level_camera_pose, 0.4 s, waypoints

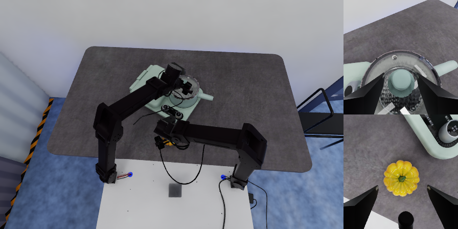R -13 843 312, -12 94 32, 91 -2 40, 88. L 53 740 570, 49 64 59, 77 0 -64, 55. Camera 920, -1 89 46, 100 1 0
R497711328488594532591498540088 L513685392549564559577500436055

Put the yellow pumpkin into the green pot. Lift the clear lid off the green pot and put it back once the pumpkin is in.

R495720331487594532591499541088
